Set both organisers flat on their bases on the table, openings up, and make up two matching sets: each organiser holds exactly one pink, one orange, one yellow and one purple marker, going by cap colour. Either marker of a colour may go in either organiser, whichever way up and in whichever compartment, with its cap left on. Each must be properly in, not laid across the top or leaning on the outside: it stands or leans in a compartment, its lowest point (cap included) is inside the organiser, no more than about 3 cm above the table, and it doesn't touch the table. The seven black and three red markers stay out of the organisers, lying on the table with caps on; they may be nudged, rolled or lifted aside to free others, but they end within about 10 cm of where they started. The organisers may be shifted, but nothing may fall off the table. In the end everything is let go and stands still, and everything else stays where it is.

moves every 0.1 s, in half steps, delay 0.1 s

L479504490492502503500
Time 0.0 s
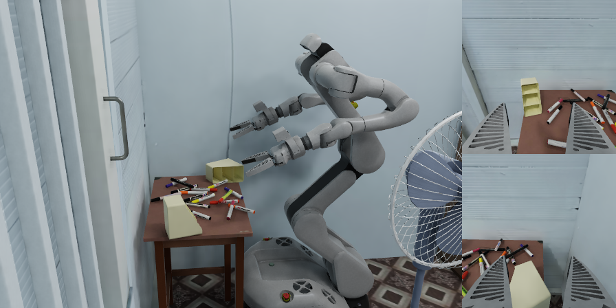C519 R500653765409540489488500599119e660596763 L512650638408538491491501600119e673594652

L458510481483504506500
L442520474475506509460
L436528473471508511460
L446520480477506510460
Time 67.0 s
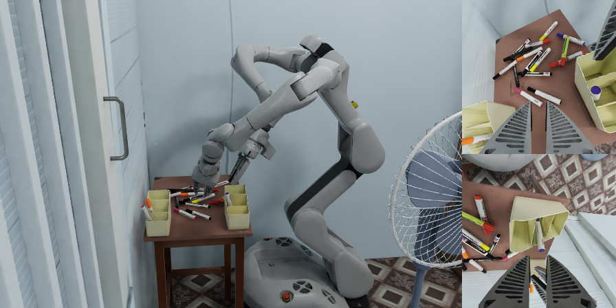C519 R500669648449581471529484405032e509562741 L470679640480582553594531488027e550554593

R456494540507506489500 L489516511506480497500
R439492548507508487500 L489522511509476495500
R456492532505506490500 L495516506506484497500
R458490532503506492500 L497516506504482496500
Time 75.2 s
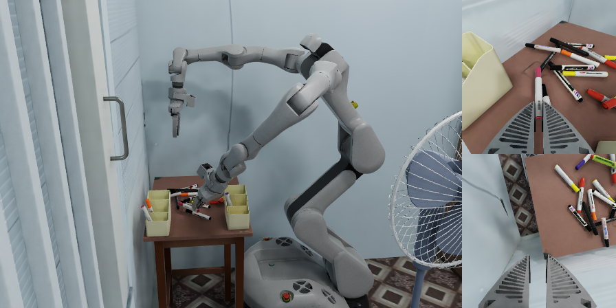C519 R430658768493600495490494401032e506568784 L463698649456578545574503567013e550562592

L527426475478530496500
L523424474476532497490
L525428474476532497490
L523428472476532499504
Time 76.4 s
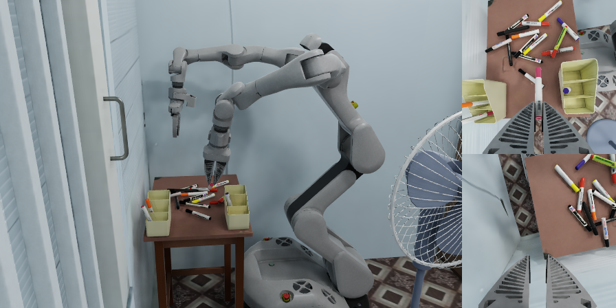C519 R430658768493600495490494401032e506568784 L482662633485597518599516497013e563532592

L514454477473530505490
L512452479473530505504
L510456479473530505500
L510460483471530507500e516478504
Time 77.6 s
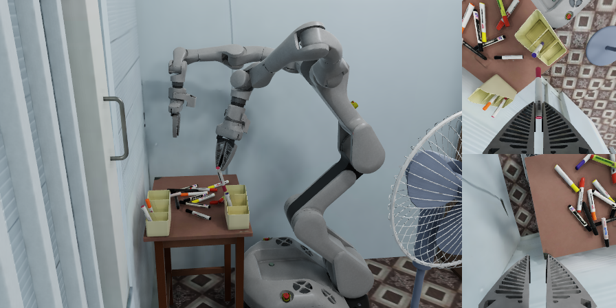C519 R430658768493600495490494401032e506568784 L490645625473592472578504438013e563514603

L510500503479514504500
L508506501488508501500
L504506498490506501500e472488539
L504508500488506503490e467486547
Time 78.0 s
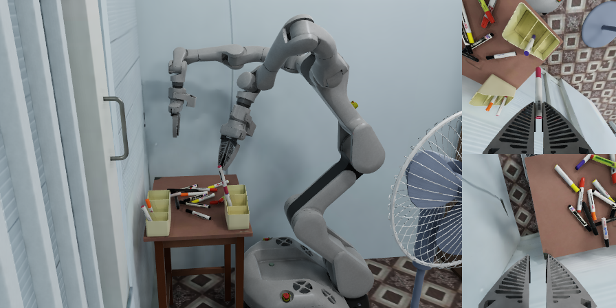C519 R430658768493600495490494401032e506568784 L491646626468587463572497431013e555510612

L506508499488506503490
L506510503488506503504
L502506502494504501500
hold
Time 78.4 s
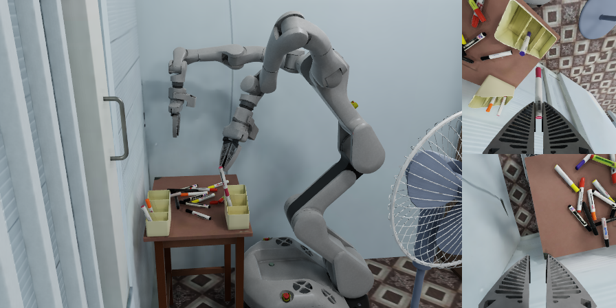C519 R430658768493600495490494401032e506568784 L492647626465584458570493428013e550509619

Le497496510
L498498500500500502490e499496510
L496496500
L498498500500500502504
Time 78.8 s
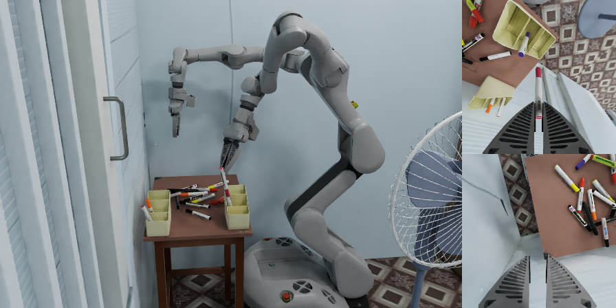C519 R430658768493600495490494401032e506568784 L493647626465584457569492428013e549509620

hold
hold
hold
L500500500500500500490
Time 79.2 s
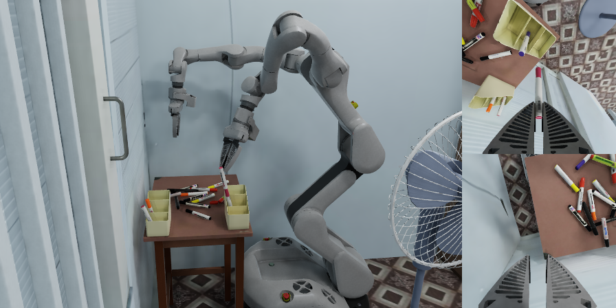C519 R430658768493600495490494401032e506568784 L493647626465583457569493428013e549509620

hold
L500500500500500500504
L506522501500504498500
L514544503500506496500
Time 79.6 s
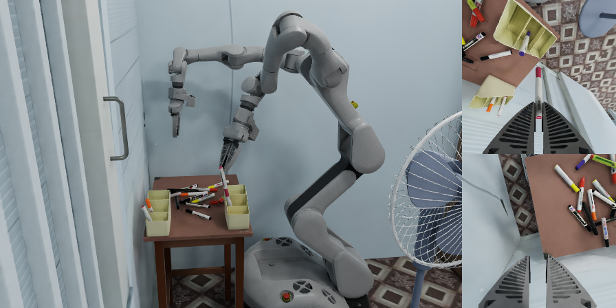C519 R430658768493600495490494401032e506568784 L493648626464583458569493428013e548509621

L517564508500504496500
L519572508
L517556506
L517558508500502498490
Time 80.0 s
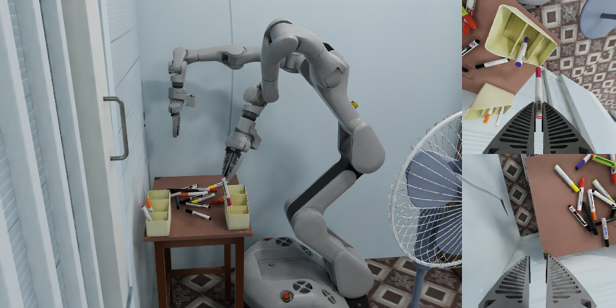C519 R430658768493600495490494401032e506568784 L495658626465584458568492427013e540516623

L515566510500502500504
L515556508
L515556508
L513564511
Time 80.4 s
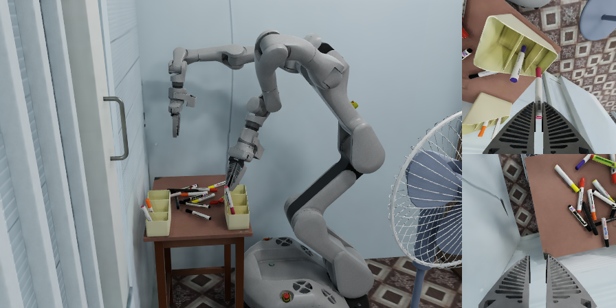C519 R430658768493600495490494401032e506568784 L498669628465584458567492426013e532526626

L515560508
L513548507
L506526505500500498520
L502510504502500498520
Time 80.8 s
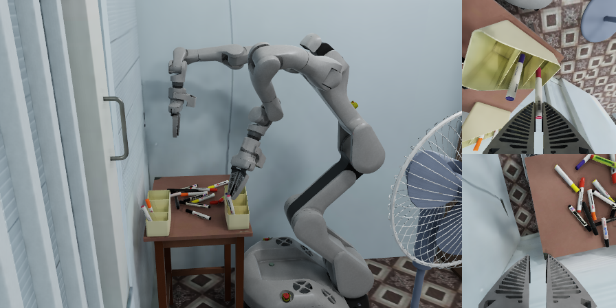C519 R430658768493600495490494401032e506568784 L500678628465584458567492426016e526535628

L505482511502502500513
L510460515
L508442537
L504436557
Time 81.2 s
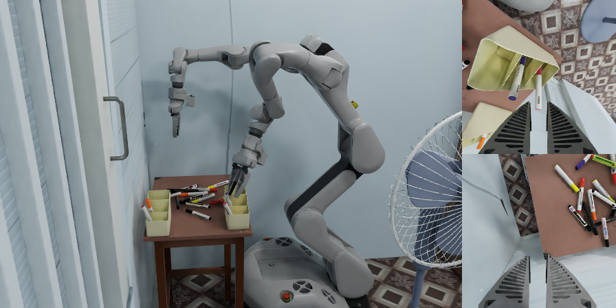C519 R430658768493600495490494401032e506568784 L502674631465584459567492426031e527533628

L495464566508498501500
L489494567516496502500
L489510569518496500500
L497512546512498499500
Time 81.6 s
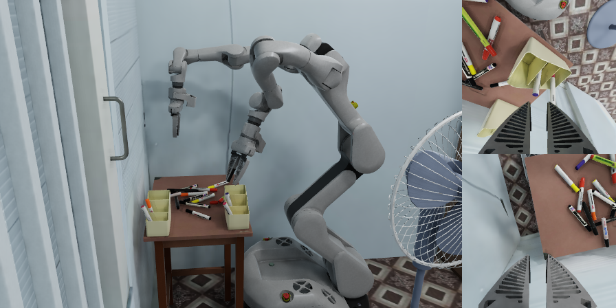C519 R430658768493600495490494401032e506568784 L500668645464586465568498426031e528530629

L495516546510498499500
L487518561514498499500
L485520569516496500500
L493516544510498499500
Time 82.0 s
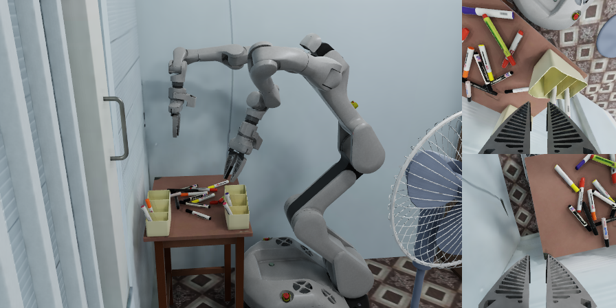C519 R430658768493600495490494401032e506568784 L497670657464589473568506427031e526534629

L491520543508498499500
L484520559510498501500
L481524568512498499500
L491520543508498499500
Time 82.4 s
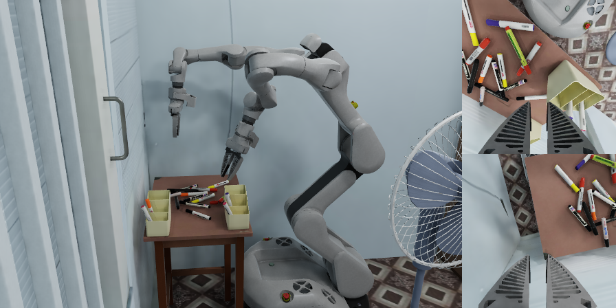C519 R430658768493600495490494401032e506568784 L494673668463591479569511429031e524539630

L491524545508500499500
L484526559508500499500
L479530566510498499500
L491524547506500499500
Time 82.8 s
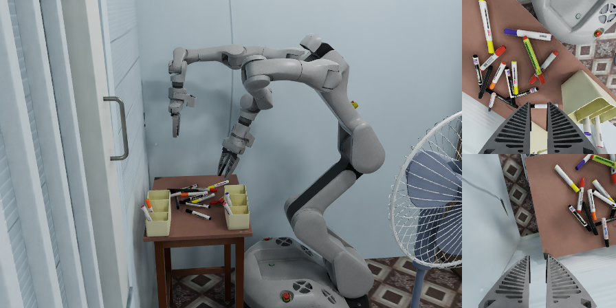C519 R430658768493600495490494401032e506568784 L490676678463591484570516430031e521545633

L493528546
L484530557502502498500
L481536566
L493528546
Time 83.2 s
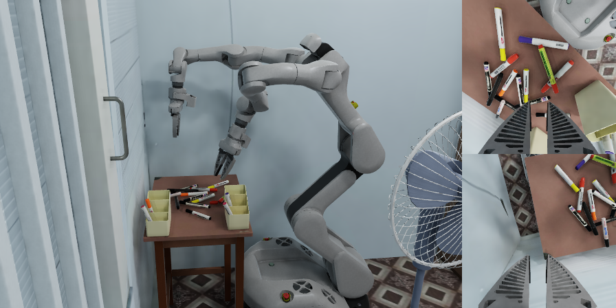C519 R430658768493600495490494401032e506568784 L485681688462592486570518431031e518551640

L494532542494504495500
L488536541490504495500
L485534545490504497500
L492530537490504497500
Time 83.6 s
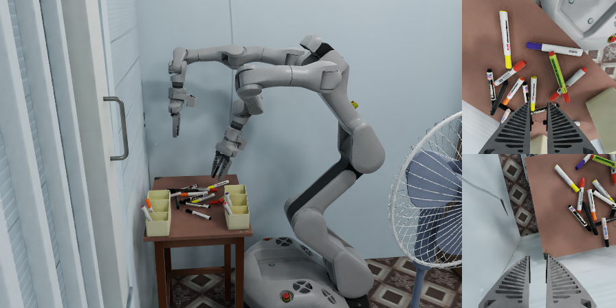C519 R430658768493600495490494401032e506568784 L482687696463591483569514429031e516555651

L497522528492504497500
L500522516492504497500
L501524508490502497500
L501522508490502497500
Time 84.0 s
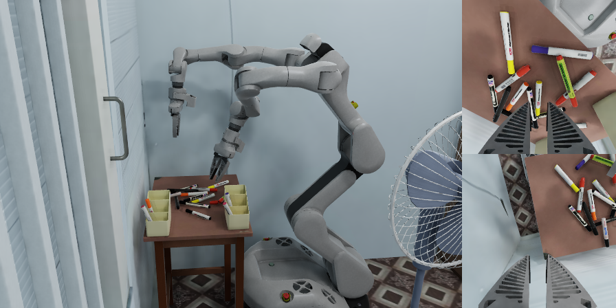C519 R430658768493600495490494401032e506568784 L480691700464590478568510427031e516558660

L501518510494504497500
L503516506494504497500
L502516504494502497500e507498533
L501514506494502497500e508496535
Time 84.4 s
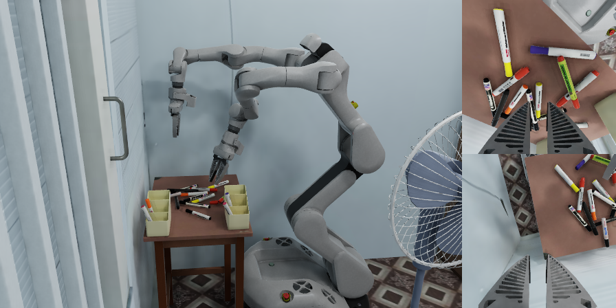C519 R430658768493600495490494401032e506568784 L480694700464590474567505426031e517560666

L495508510494504499500
L497506508
L502506504
L504504502
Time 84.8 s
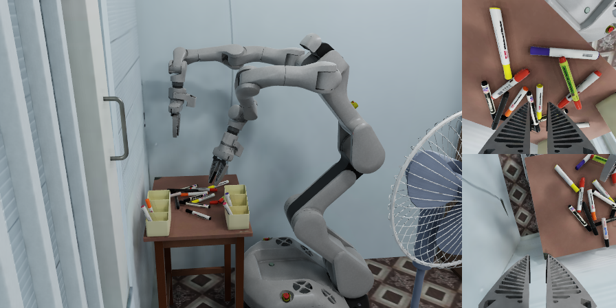C519 R430658768493600495490494401032e506568784 L479695701464589472566503425031e518560671

L506504501
L506504501
L506504501
L504504500
hold
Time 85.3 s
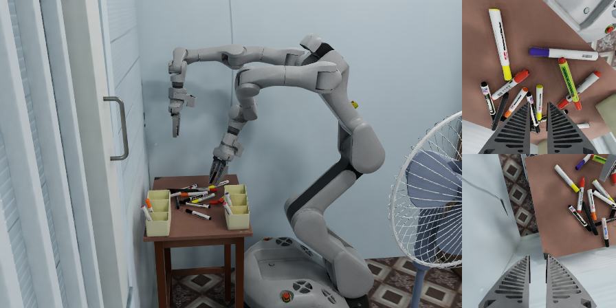C519 R430658768493600495490494401032e506568784 L479695701464589472566503425031e518560671

hold
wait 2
L496524496
L493550491496500498500
L490554495
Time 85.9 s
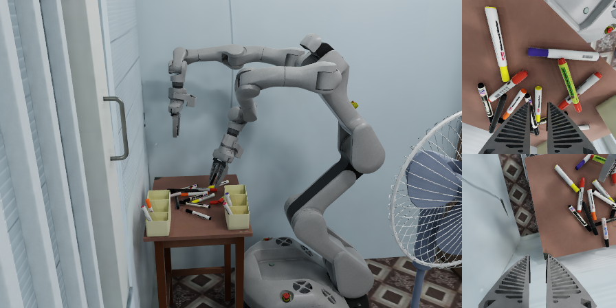C519 R430658768493600495490494401032e506568784 L479699700465589471567501426031e518562672

L492546501
L494532501
L496522502
L494512503
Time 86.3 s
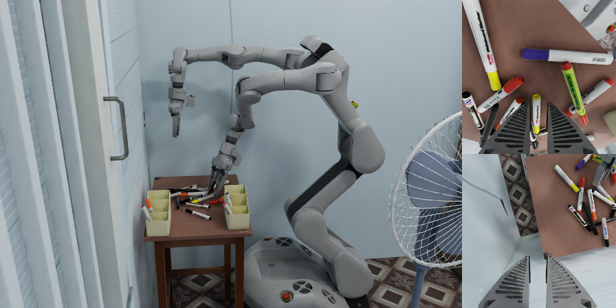C519 R430658768493600495490494401032e506568784 L478707699466589470567500426031e519568673

L494510503
L494504503502502502477
L496500504502502502477
L496498502500500502491
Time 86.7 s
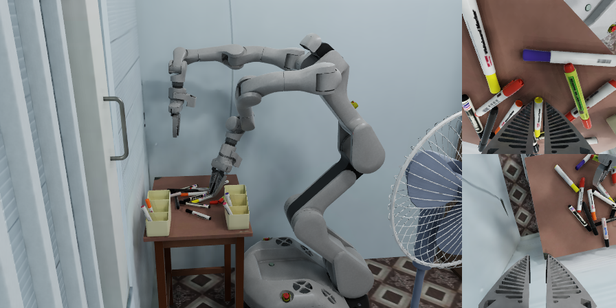C519 R430658768493600495490494401032e506568784 L478709699466589470566500425014e519570673

L496498502500500502494
L496494500502500498494
L498490500507500495494
L498478502513500487490
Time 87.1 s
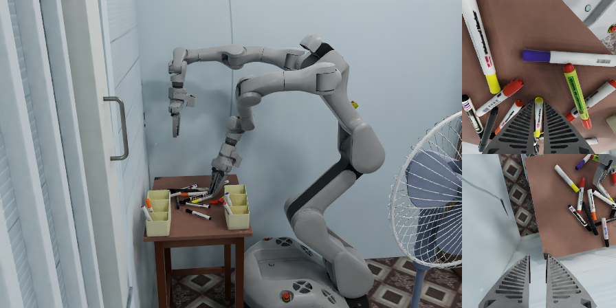C519 R430658768493600495490494401032e506568784 L478708699467590471566500425014e519569672

L498472500516500482490
L494462495521500476490
L494456495525500472490
L493454493527498473490
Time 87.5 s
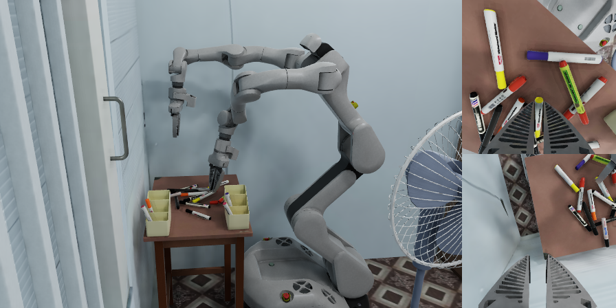C519 R430658768493600495490494401032e506568784 L479703701480597483566500425014e516562659

L491458493525498472490
L500470500518498480490
L513480511511500489490
L517462506505500494490
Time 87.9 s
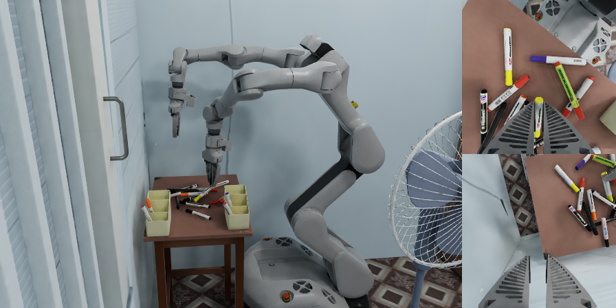C519 R430658768493600495490494401032e506568784 L480696701497600498567501425014e517556644

L513440495
L508418465
L513410437
L519412416
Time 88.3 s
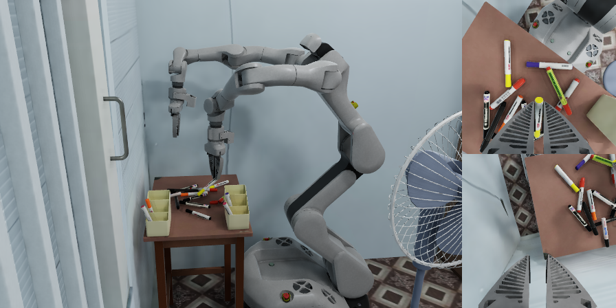C519 R430658768493600495490494401032e506568784 L484683696499600499566500425014e520548635

L528420406
L528420410511490493490
L523416420524484484490
L518422427530480481490
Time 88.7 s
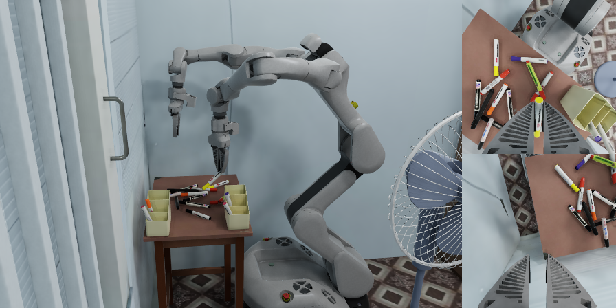C519 R430658768493600495490494401032e506568784 L490670681503600503569501427014e529539619

L517430435530478481490e578486414
L516440445530476483490e567492433
L509440455530478485490
L510450461530478485490
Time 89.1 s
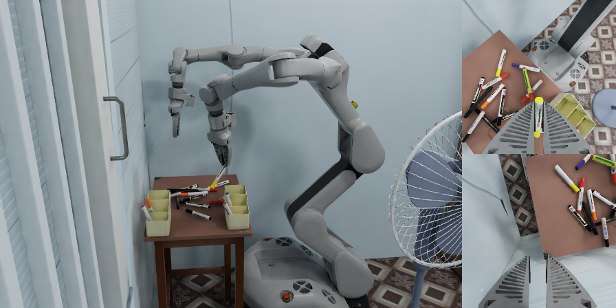C519 R430658768493600495490494401032e506568784 L495658669514596525579504439014e543538602

L512458465530476483490
L515466469530476483490
L515472473530476485490
L517478476532476485490e537516474
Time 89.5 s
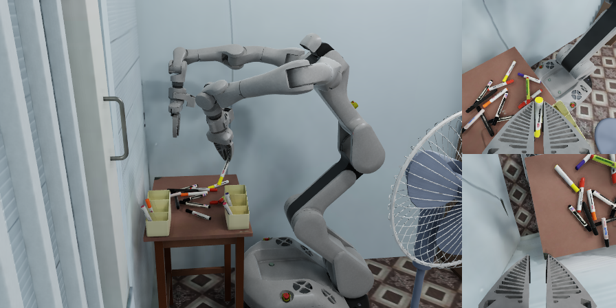C519 R430658768493600495490494401032e506568784 L498649663519585549589506455014e554542593

L516480478532476485490e534516480
L506474481531476491490
L510480481531476491490
L509494487519484492490
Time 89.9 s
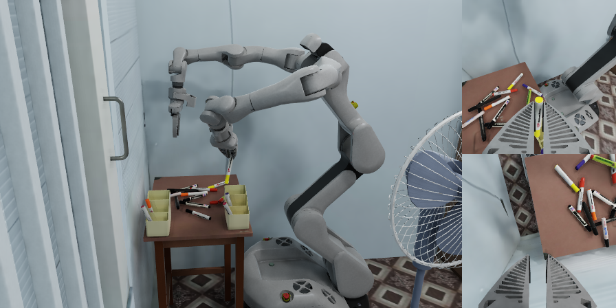C519 R430658768493600495490494401032e506568784 L501645660518572568595505470014e559546589

L509498489517486494490e509508495
L511494491523484494490e509510495
L497486488520486498490
L497492494514490499490
